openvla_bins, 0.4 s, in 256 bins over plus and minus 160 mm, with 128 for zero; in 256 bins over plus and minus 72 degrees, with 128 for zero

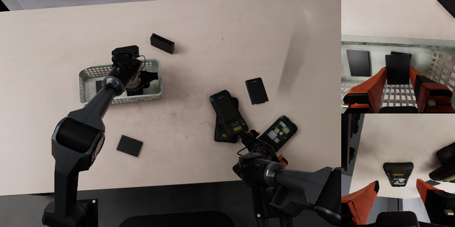R 296 104 1061, 43 -17 89, -69 -70 20, 89. L -122 -94 1131, -3 13 99, 98 -17 5, 52. Camera 1105, 0 -26 -96

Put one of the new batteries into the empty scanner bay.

128 128 128 128 128 128 227 128 127 128 128 128 128 81
